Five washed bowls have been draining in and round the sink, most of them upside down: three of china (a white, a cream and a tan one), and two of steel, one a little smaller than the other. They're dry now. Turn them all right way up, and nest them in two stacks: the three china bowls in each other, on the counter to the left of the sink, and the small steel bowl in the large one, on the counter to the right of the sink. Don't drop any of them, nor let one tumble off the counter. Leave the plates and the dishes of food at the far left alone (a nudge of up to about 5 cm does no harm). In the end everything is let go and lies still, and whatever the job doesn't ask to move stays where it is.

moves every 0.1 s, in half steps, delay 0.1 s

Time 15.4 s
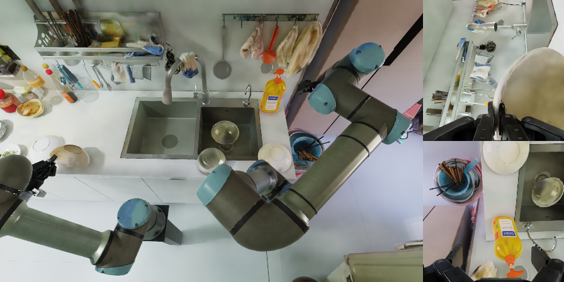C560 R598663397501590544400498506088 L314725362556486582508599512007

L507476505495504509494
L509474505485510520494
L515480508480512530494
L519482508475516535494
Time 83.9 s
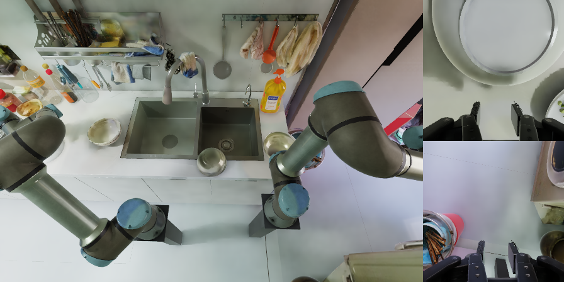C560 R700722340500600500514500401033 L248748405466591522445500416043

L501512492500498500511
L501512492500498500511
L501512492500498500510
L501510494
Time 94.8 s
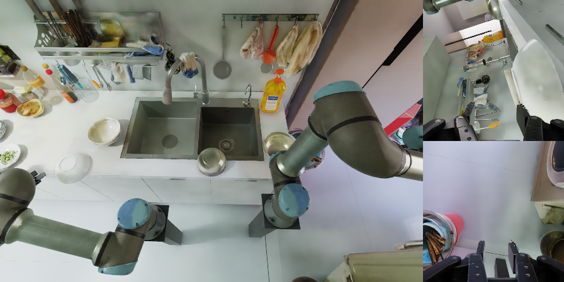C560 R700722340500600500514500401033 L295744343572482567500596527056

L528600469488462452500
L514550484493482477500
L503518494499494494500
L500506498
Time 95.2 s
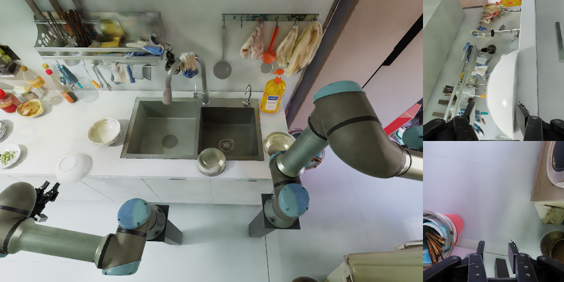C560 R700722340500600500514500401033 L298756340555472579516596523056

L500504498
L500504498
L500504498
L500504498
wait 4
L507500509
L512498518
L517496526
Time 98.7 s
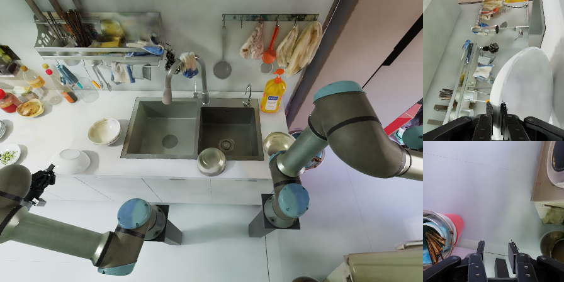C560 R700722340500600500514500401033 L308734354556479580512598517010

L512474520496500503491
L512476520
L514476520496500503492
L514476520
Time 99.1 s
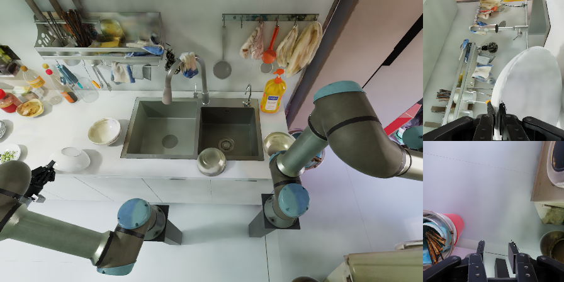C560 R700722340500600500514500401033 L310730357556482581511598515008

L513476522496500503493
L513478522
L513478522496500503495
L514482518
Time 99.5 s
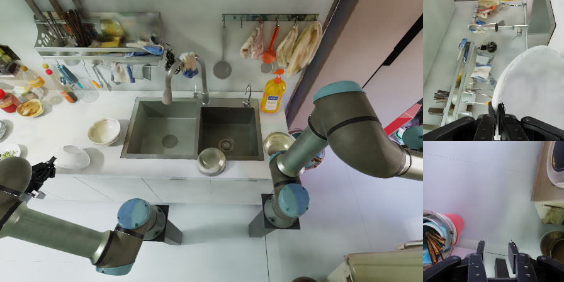C560 R700722340500600500514500401033 L313726361556484581509599513005

L512482516498500504495
L507480509497502506495
L505472507497502510495
L505472505493506523495
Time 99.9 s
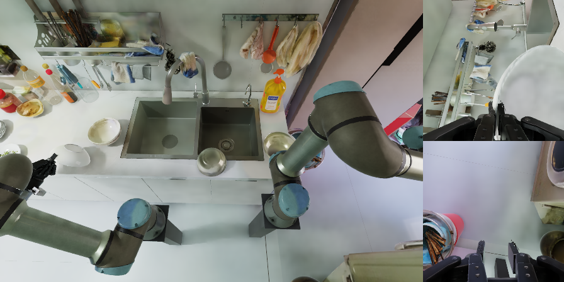C560 R700722340500600500514500401033 L314724362557487581507599511005

L509476505491508535495
L509480505490510545495
L510482503490508543495
L510482503490508543495
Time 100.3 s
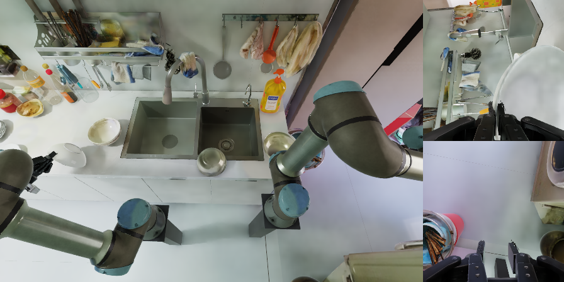C560 R700722340500600500514500401033 L315720363562504579486599506005

L509482505488508543495
L509482505488510543495
L509484505488510543495
L510484503490510543495
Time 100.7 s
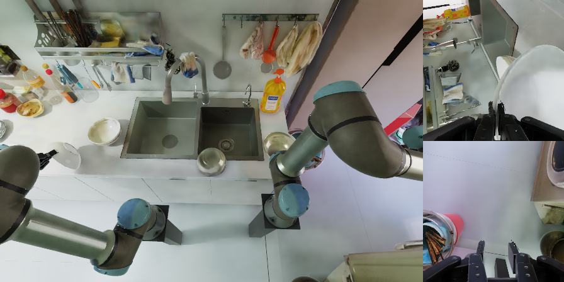C560 R700722340500600500514500401033 L317718364562526574461592501005

L509484505490508545495
L507482505490508545495
L507482505488508543495
L507484505488510543495
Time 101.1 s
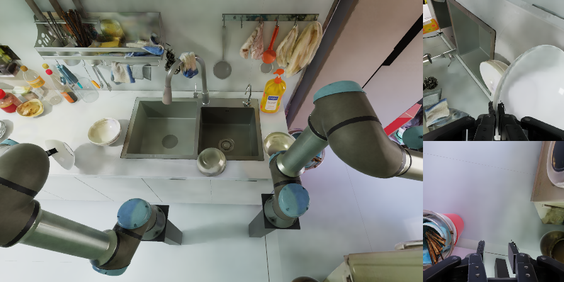C560 R700722340500600500514500401033 L318716364554549568434575498005

L509484505488508543495
L507484505490510545495
L508482503490508543495
L508482503490510543495
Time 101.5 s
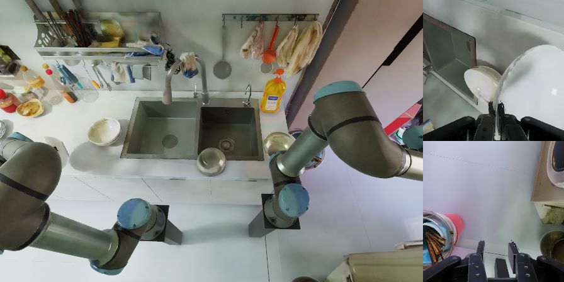C560 R700722340500600500514500401033 L319714365544565562418558497005

L508482503490508543495
L507482505490510545495
L507482505490508545495
L507484505491508537495
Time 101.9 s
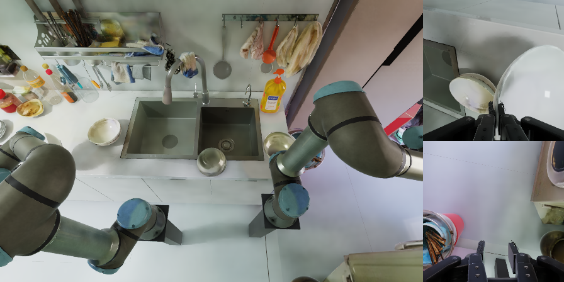C560 R700722340500600500514500401033 L320711365528579555406533499005

L506486503492506529495
L502492502496504516495
L502494502499502508495
hold
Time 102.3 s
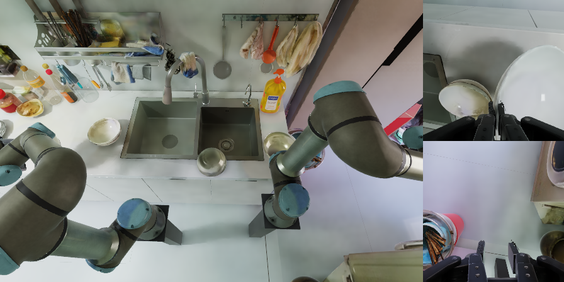C560 R700722340500600500514500401033 L320710365516585551402518502005

hold
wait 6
L509508509499506506495
L530530530497526522495
L559558558494554544495
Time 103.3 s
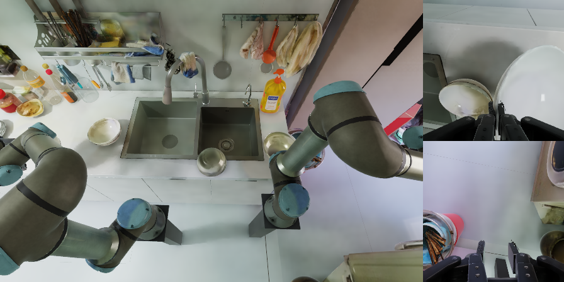C560 R700722340500600500514500401033 L321710367515585550401515504005

L587578578492580563495
L604582588492594578495
L612576585493600584495
L611560575496596582495
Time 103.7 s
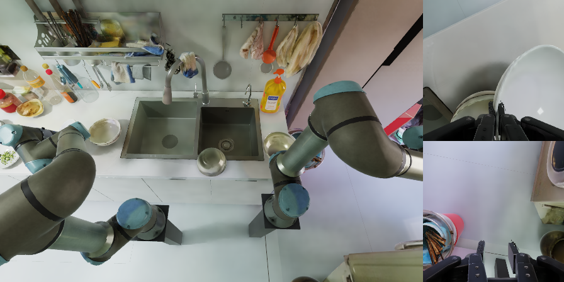C560 R700722340500600500514500401033 L337723380502591542416479550005

L601542559499586572495
L581526543501568559495
L551514525501544538495
L523504509500520518495
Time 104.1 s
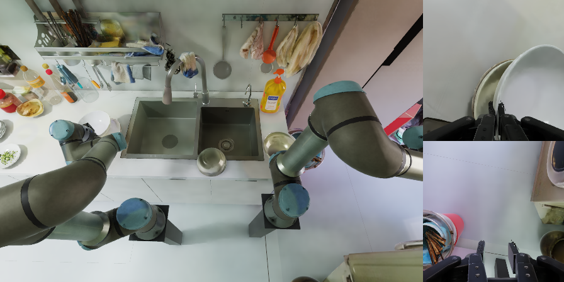C560 R700722340500600500514500401033 L354731390485588545466453582005

L504500501499504504495
hold
hold
hold
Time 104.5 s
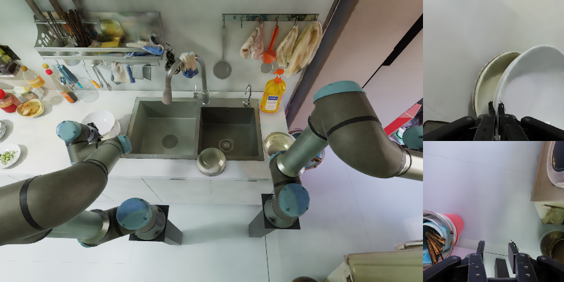C560 R700722340500600500514500401033 L356731391483588545473452583005

hold
L500510500
L500520500
L502528500
L502530498
L502530498
L500530498
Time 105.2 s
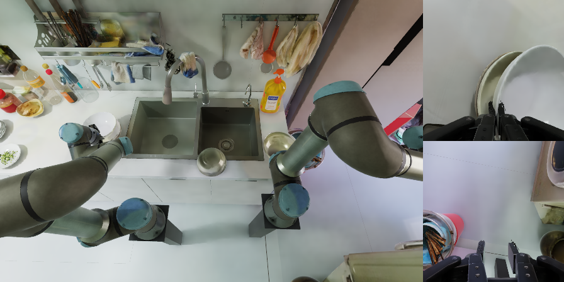C560 R700722340500600500514500401033 L356735391483587546472452583005

L500528500
L500526500
L502522498
L502520498
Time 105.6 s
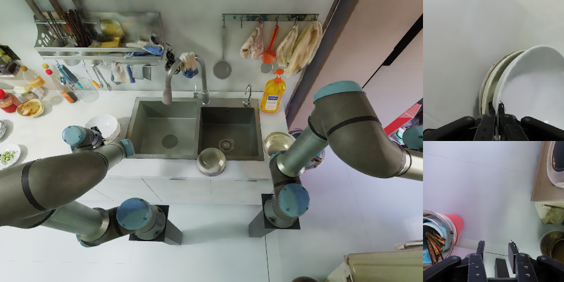C560 R700722340500600500514500401033 L356740391483587546472452583005

L502512498498502500517
L500508500498502500517
L500502500498502500517
L500502500500500500506
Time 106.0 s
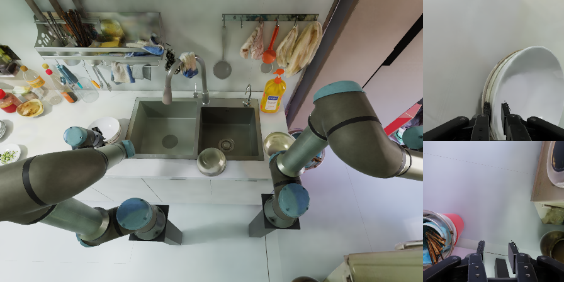C560 R700722340500600500514500401033 L356742391484588545473452584019

hold
hold
hold
hold
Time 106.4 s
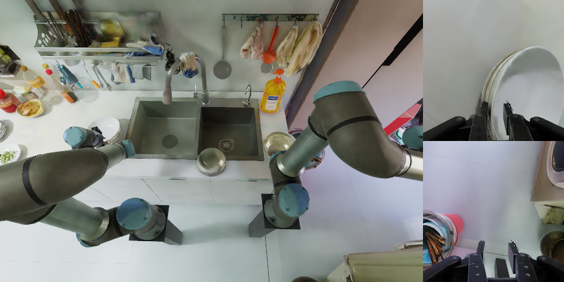C560 R700722340500600500514500401033 L356742391484588545473452584022

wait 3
L501490494
L503480490
L504472486
L504472486
L508472487501496508505
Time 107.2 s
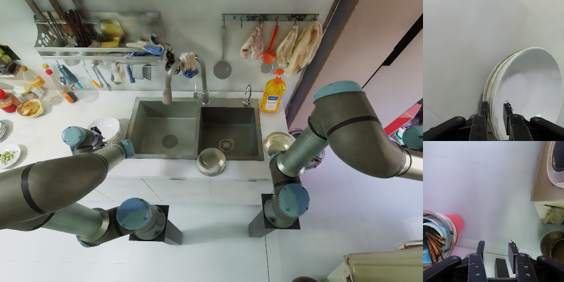C560 R700722340500600500514500401033 L357738389484588545473452584022

L509472489502494516505
L513476494504488529505
L513478496505486537500
L514482498505484541500
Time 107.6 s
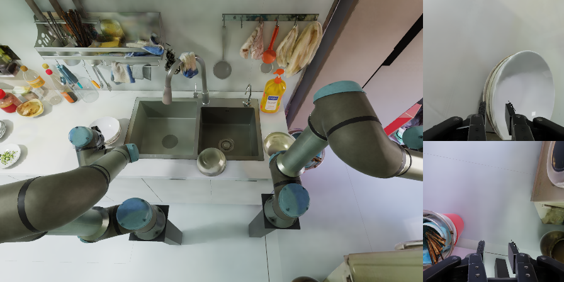C560 R700722340500600500514500401033 L359735387472585545475448582028

L514482500505486543500
L514484500505486543500
L514482500505486543500
L512484500504486535500
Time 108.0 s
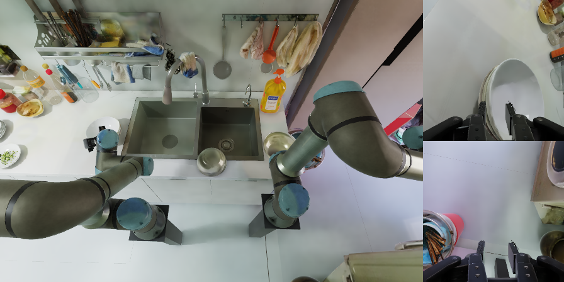C560 R700722340500600500514500401033 L361732387446573543482441579028

L510488499504488529500
L506494499502494516500
L502496500501498508500
L500498500
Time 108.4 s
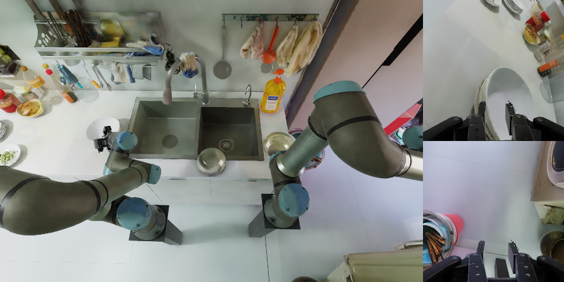C560 R700722340500600500514500401033 L363730387433562540488437577028

hold
hold
hold
hold
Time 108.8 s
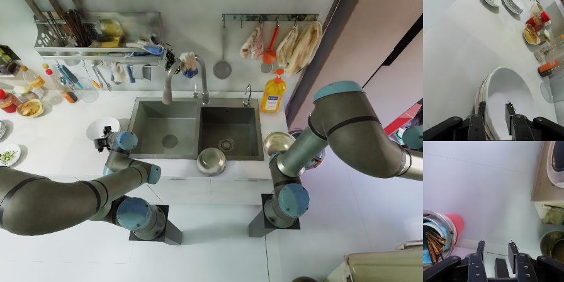C560 R700722340500600500514500401033 L363730387433562540488437577028

L515502512498506498500
L557508540490518497500
L624520574478538497500
L695530598466558498500
L752536597456574498500
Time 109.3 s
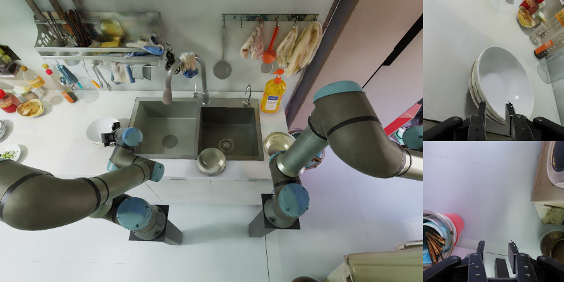C560 R700722340500600500514500401033 L376732395440566544499444583028

L799538576450584500500
L703524538467556502500
L717524510467560504500
L736524480463566507500
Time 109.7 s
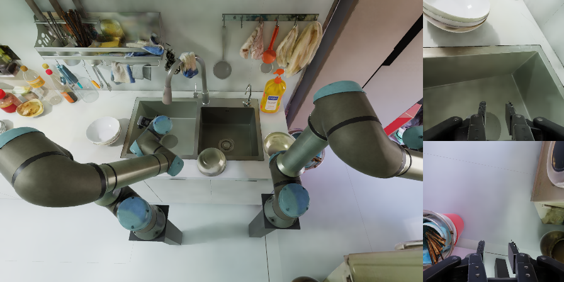C560 R700722340500600500514500401033 L420738407460578548536465587028

L716520483467560506500
L695518454469554508500
L690518434468556510500
L738516403462570513500
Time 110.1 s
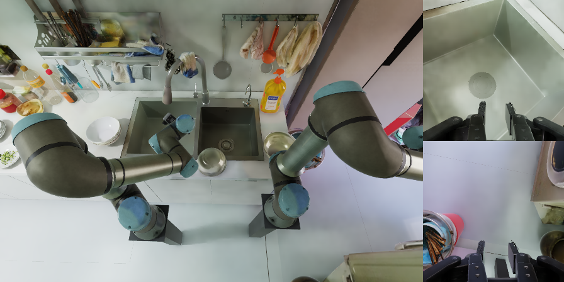C560 R700722340500600500514500401033 L464741400475587542571487569028

L673512409470554512500
L605506435483534508500
L544504469491516505500
L511502491
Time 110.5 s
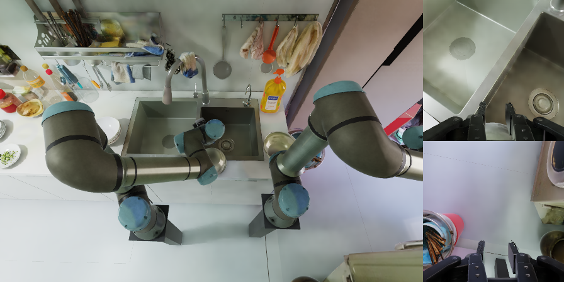C560 R700722340500600500514500401033 L487743388480591536587499550028

hold
hold
hold
L499508496500498500512
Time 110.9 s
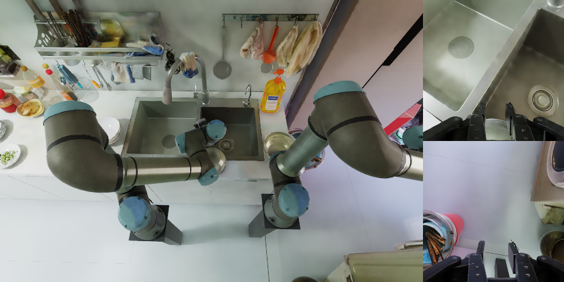C560 R700722340500600500514500401033 L487743388480591535587500549028

L501510494500498500512
L501514492500498500511
L503510494
L501510494500498500509
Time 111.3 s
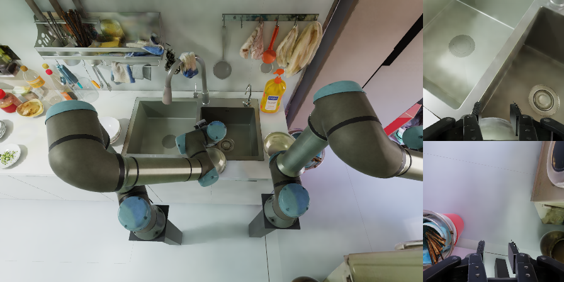C560 R700722340500600500514500401033 L488744387480591535587500550040

L501508494500498500509
L501510494500498500507
L501508494
L501508494
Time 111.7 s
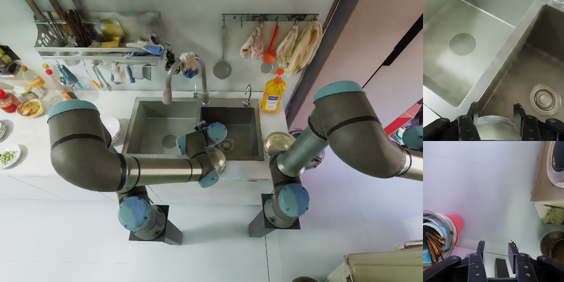C560 R700722340500600500514500401033 L488746386479591535586500551048

L501506496
L501506496500500500507
L501506496500500500507
L501506496500498500507
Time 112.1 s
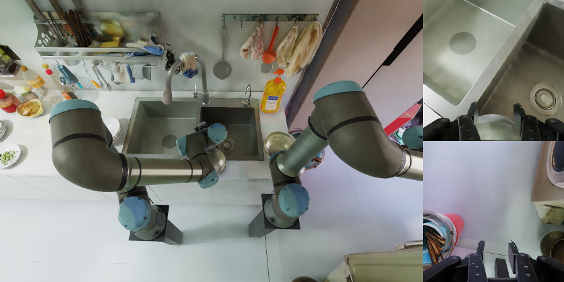C560 R700722340500600500514500401033 L488747386479591535586500551052

L501506496
L501506496
L501504496
L501506496
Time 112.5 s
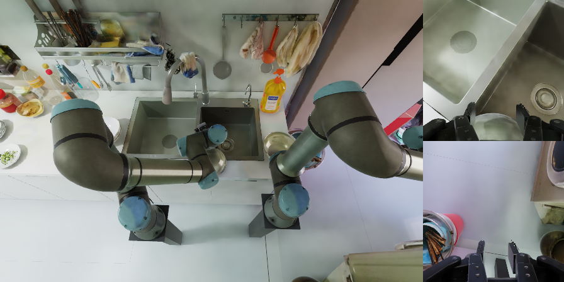C560 R700722340500600500514500401033 L488747385479591535585500552056

L501504496
L501506496
L501506496
L501506496
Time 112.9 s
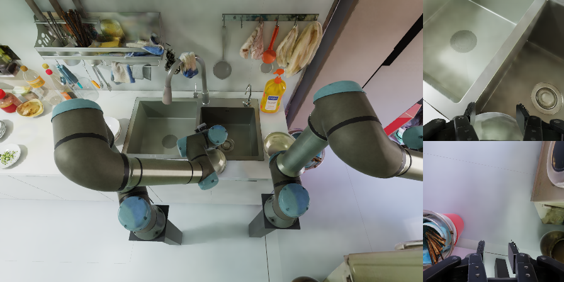C560 R700722340500600500514500401033 L488748385479591535585500552056

L501506496
L501504496
L500504498
hold
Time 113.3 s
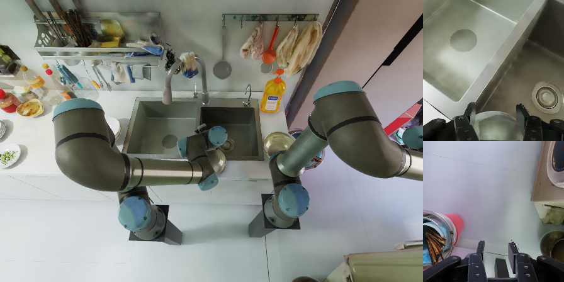C560 R700722340500600500514500401033 L488749384479591535586500552056

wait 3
L505500491
L510500481
L515500474
L515498474
L515498474
L515498474
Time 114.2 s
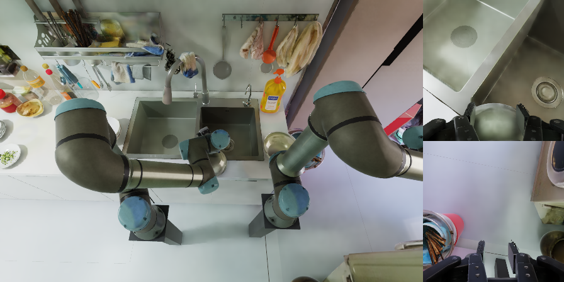C560 R700722340500600500514500401033 L491749380479591535586500552056

L515500474
L515500474
L515500474
L515498474
